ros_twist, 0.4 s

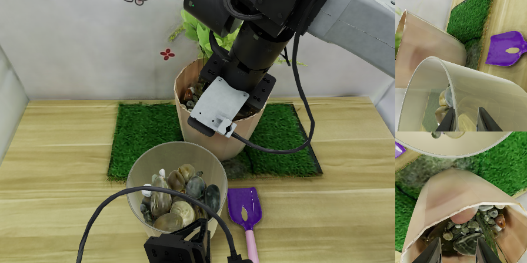R 282 27 215, 24 16 -96, 46 85 26, 30. L 90 70 142, 79 -45 -43, -56 -23 -79, 19. Camera -38 96 557, 61 -5 -79, -5 -100 3

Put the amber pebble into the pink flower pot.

right_twist: {linear: {x: -0.077, y: 0.025, z: -0.033}, angular: {x: 0.37, y: 0.48, z: -0.94}}
right_gripper: {position: 0.029}
left_twist: {linear: {x: 0.001, y: 0.001, z: 0.000}, angular: {x: 0.01, y: 0.00, z: 0.00}}
left_gripper: {position: 0.015}
